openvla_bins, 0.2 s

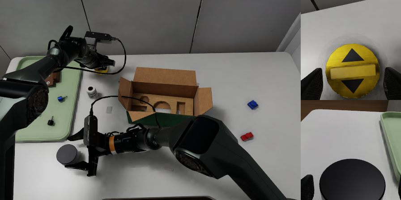R -245 161 670, -97 21 14, -11 -86 50, 81. L -203 -141 862, 9 7 99, 98 16 -10, 56. Camera 698, 0 -53 -85

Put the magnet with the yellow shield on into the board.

123 129 129 128 128 128 183 128 128 133 128 128 128 129
